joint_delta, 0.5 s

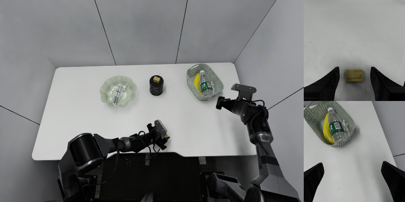R joints -12 74 -52 -3 38 2, 320 -382 221, 55 -13 -82, -24 -97 0, 100. L joints -57 118 -51 -5 -18 5, 238 -90 34, 37 -60 -71, -85 -52 1, 51. Camera 17 -36 899, 43 1 -90, -2 -100 -2

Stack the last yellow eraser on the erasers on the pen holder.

R500500500500500500501 L496531503475464514501
